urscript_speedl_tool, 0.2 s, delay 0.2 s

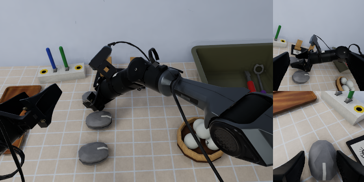R -139 492 462, -68 67 29, 40 1 92, 59. L -190 301 287, 38 7 92, 81 -50 -30, 97. Camera 525, -2 71 70, 100 2 0

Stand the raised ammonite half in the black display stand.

speedl(in_tool([-0.003, -0.001, 0.002, 0.00, 0.00, 0.00]), a=5) # right
rq_move(102) # right
speedl(in_tool([0.000, 0.000, 0.000, 0.00, 0.00, 0.00]), a=5) # left
rq_move(5) # left
